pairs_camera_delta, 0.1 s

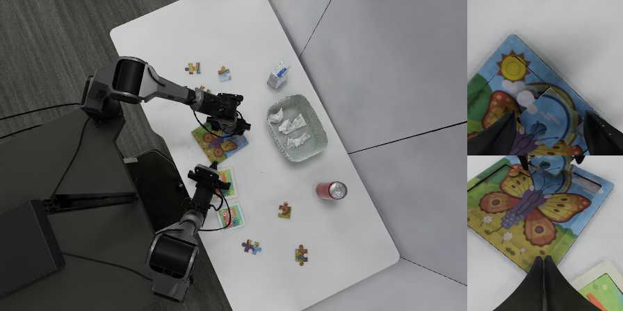R -66 34 1019, 24 -69 68, 95 30 -3, 0. L -14 -94 1019, 4 14 99, 98 18 -6, 56. Camera 1032, 1 -12 -99

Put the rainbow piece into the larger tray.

R: position x=-1 y=+1 z=+2 rotation rx=-1.2 ry=-0.4 rz=-0.3 | L: position x=-1 y=+8 z=+11 rotation rx=+0.9 ry=-2.0 rz=-0.3 grip=-3
